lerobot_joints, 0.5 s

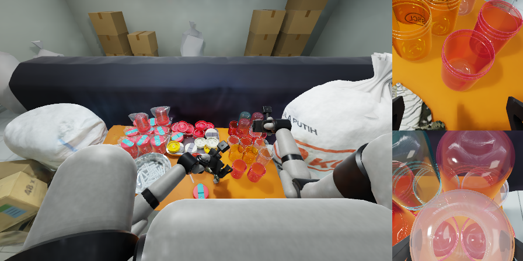R joints -9 11 10 -89 6 49 -8, 654 -313 174, 74 -4 -67, -5 -100 0, 69. L joints 4 30 -39 -120 4 41 -27, 417 -77 144, 26 -75 -61, -89 -43 15, 89. Torso joints 292. Base. Camera 63 60 721, 72 1 -70, 0 -100 -1
{"right_j1.pos": -8.5, "right_j2.pos": 10.8, "right_j3.pos": 9.5, "right_j4.pos": -89.4, "right_j5.pos": 6.3, "right_j6.pos": 48.5, "right_j7.pos": -8.4, "right_grip.pos": 77, "left_j1.pos": 4.3, "left_j2.pos": 29.9, "left_j3.pos": -38.7, "left_j4.pos": -120.3, "left_j5.pos": 4.1, "left_j6.pos": 40.6, "left_j7.pos": -27.4, "left_grip.pos": 99, "t1.pos": 292.0, "forward.pos": 0.0, "left.pos": 0.0, "turn_left.pos": 0.0}

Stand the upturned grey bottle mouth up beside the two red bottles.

{"right_j1.pos": 3.7, "right_j2.pos": 13.8, "right_j3.pos": 18.1, "right_j4.pos": -114.1, "right_j5.pos": 17.5, "right_j6.pos": 57.5, "right_j7.pos": -15.7, "right_grip.pos": 60, "left_j1.pos": 10.9, "left_j2.pos": 28.3, "left_j3.pos": -26.5, "left_j4.pos": -117.7, "left_j5.pos": 19.5, "left_j6.pos": 31.7, "left_j7.pos": -37.3, "left_grip.pos": 100, "t1.pos": 292.0, "forward.pos": 0.0, "left.pos": 0.0, "turn_left.pos": 0.1}
